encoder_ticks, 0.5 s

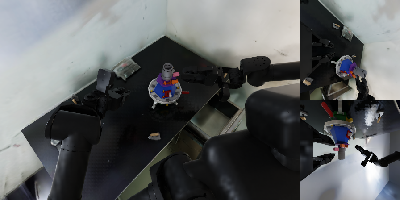R joints 82 -129 -64 -114 10 -7 -22, 446 56 204, 30 95 1, 0 -1 100, 32. L joints 34 67 60 -132 68 59 -30, 415 336 181, 62 -52 -58, -64 -77 0, 17. Camera -29 326 767, 54 -12 -83, -21 -98 1
2977,578,1314,749,2166,1973,1795,32,2440,2813,2734,549,2826,2718,1704,17

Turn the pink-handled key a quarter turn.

2988,536,1304,778,2146,1975,1792,32,2440,2812,2734,549,2825,2717,1704,18
